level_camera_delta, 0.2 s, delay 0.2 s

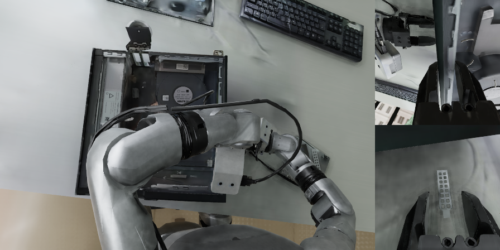R 298 678 140, -88 40 24, 27 0 96, 38. L 246 546 108, 26 95 15, -96 26 4, 19. Camera 700, 29 93 21, 95 -30 0

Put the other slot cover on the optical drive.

R485502504500496500501 L500500500500500500481
